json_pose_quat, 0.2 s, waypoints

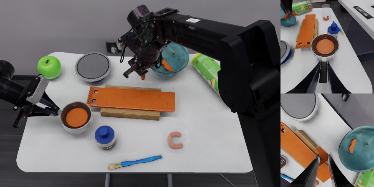R 437 -27 100, 21 18 -96, 69 -72 1, 23. L 299 236 82, -15 -79 -60, -98 19 1, 16. Camera -33 -27 708, 53 1 -85, 0 -100 -1
{"right": {"position": [0.437, -0.027, 0.100], "rotation": [0.047, -0.918, -0.372, -0.131], "gripper": 0.023}, "left": {"position": [0.299, 0.236, 0.082], "rotation": [0.347, 0.573, -0.687, 0.282], "gripper": 0.016}}

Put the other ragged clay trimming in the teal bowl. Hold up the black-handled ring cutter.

{"right": {"position": [0.461, -0.055, 0.107], "rotation": [0.055, -0.923, -0.349, -0.151], "gripper": 0.000}, "left": {"position": [0.321, 0.228, 0.096], "rotation": [0.335, 0.617, -0.637, 0.319], "gripper": 0.000}}
